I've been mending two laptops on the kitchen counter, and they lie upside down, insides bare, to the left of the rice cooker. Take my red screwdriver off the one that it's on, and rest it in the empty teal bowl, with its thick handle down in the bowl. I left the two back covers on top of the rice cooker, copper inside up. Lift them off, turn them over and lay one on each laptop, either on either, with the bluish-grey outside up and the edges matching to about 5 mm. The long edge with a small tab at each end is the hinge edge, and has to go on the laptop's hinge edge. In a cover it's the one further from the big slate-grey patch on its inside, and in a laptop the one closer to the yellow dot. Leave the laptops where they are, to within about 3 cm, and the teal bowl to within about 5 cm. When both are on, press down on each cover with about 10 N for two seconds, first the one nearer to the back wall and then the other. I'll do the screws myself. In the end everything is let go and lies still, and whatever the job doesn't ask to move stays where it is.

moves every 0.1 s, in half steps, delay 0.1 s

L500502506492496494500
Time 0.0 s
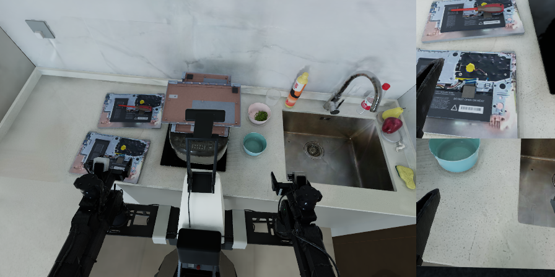C562 R577701323501544590600498499101 L414693335508530595599506490101

L497504513482492486500
L495506530463482470495
L495508543452474459495
L495514559446466460492
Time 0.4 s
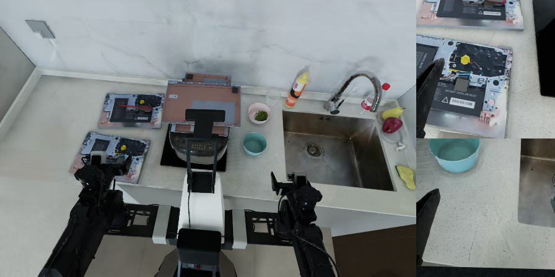C562 R577701323501544590600498499101 L412694340503546589599485504097

L499518568445464463495
L500524589445454465491
L514526604449456464493
L514536627453448471487
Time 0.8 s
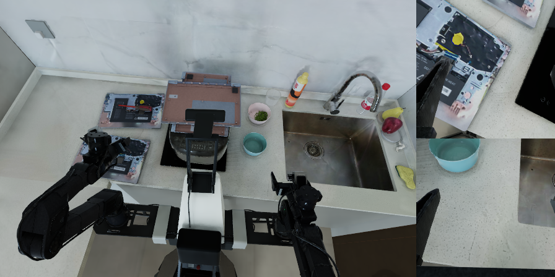C562 R577701323501544590600498499101 L412696354497571571587467536088

L514540643456442474491
L522542651465448478486
L523540653473452482490
L523542647478456485487
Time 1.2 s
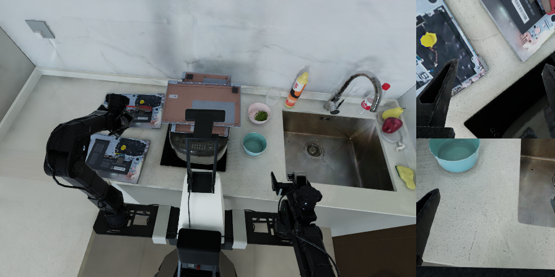C562 R577701323501544590600498499101 L415704384488589545554468578069

L520540643482460486492
L516544626484464486495
L512544612486468487500
L507546591487472489500
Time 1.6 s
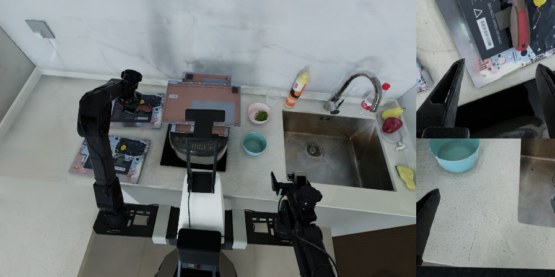C562 R577701323501544590600498499101 L418711408487594531528473592061

L508548579489474488500
L505538550492480492500
L504528532495488495500
L503512512497496497500
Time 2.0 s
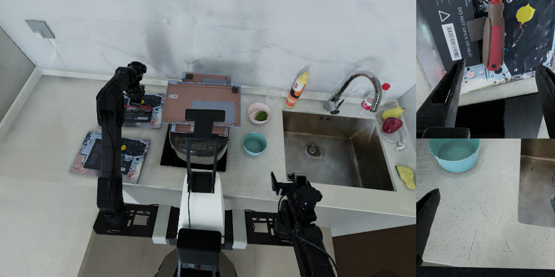C562 R577701323501544590600498499101 L419719419489597523514479597061

L501504506
hold
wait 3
L502510500
L502518501
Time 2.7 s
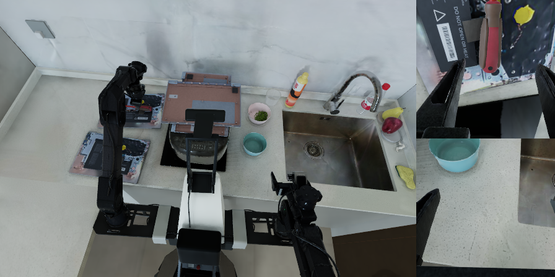C562 R577701323501544590600498499101 L419719420490597524514478597061

L503538503499498502500
L503552503
L500562502
L502560501
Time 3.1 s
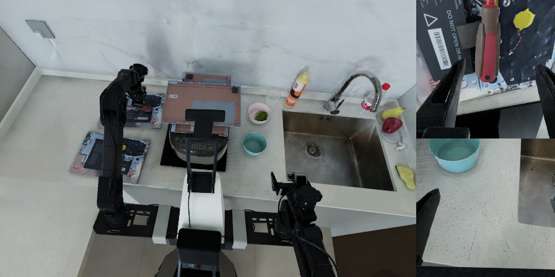C562 R577701323501544590600498499101 L419725421489596525513477596061

L499548504
L497540505
L497528503
L498522500
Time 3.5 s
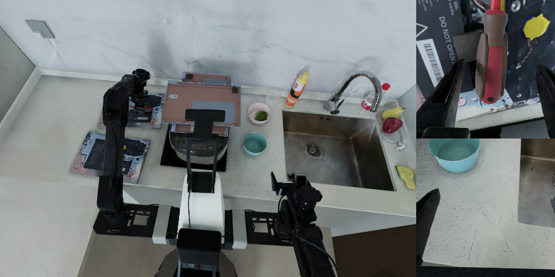C562 R577701323501544590600498499101 L419733423489596524513477597061

L500512498500500500460
L500508498500500500460
L499504496498500500460
L500502500498500500472
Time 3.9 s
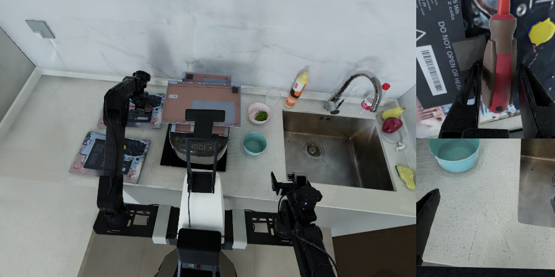C562 R577701323501544590600498499101 L419736423488596524512478597028

L500502500500500500473
L500500502500500500473
hold
hold
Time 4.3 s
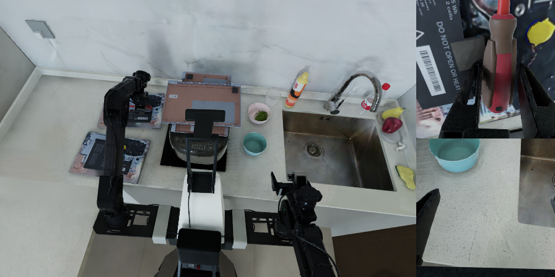C562 R577701323501544590600498499101 L419736423488597523513478597028

hold
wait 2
L500490500
L500478500
L500454500
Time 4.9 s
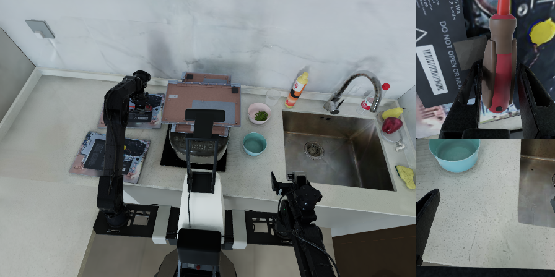C562 R577701323501544590600498499101 L419735422488597522513479597028

L500430502
L509400502509512496490
L517384502514524492490
R490486509496496507500 L529372493518536491490
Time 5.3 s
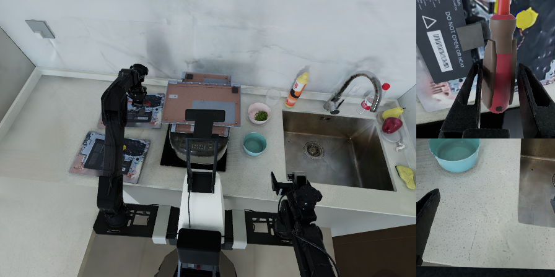C562 R577701323501544590600498499101 L420722422491597524518477596028

R478472518492490517500 L540368486522542488490
R458444544485482529490 L556372475524548488490
R440422563481474538490 L562378468524552488490
R438410580481474538486 L573388463524554488490
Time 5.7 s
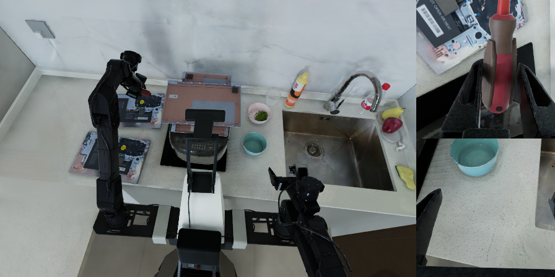C562 R570693329484551584598517508093 L429695418511591540547460579028

R435410585484474535491 L576394460524554488490
R436412589488476532487 L589402452524556488490
R438412588491480529491 L597408450524560490490
R442414587492482527488 L604420448526560489490
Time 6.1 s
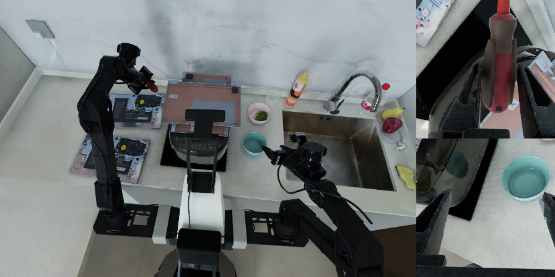C562 R558676346460552575589540520077 L445676409534583545570446547028

R438412586494482526492 L605430452526560487490
R441412590494486524487 L610442453524560490490
R436410589494484526491 L610452455525558492490
R432412590494484526487 L619458455529562491490
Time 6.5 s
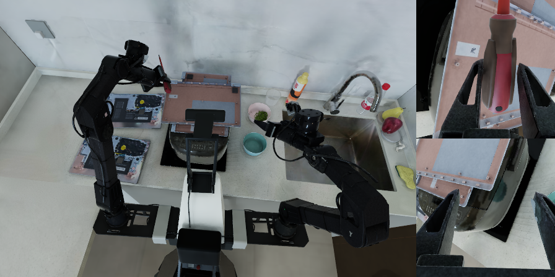C562 R548662360445547569579554527063 L463665402554574541577437511028

R431416592494486524491 L620464454531564492490
R423424594492488525493 L619470455535564491490
R420428597491488523500 L616472454539564490490
R417440594493488520500 L603474457541560490490
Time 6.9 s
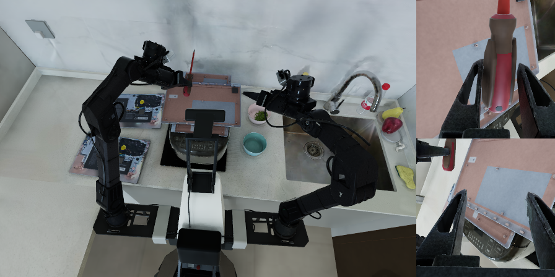C562 R532645379430539560565570529051 L488659392574561526566439456028

R418448591495490520500 L591472460541556490490
R436464566498492515500 L561480472531538492490
R456478544498496509500 L538484480519524493490
R478488518 L518492489509512496490
